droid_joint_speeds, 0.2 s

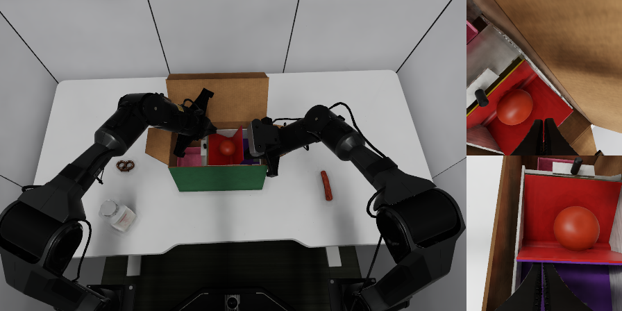R joints 19 106 -72 48 54 -101, 333 -45 172, 4 66 -75, 99 4 9, 0. L joints -27 102 -85 -25 50 -66, 381 46 223, 27 -51 -81, 71 -46 53, 0. Camera 1 -1 880, 42 -1 -91, -1 -100 0

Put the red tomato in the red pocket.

[0.00, 0.00, 0.00, 0.00, 0.00, 0.00, 1.00, 0.11, -0.01, 0.27, -0.48, -0.29, 1.00, 1.00]
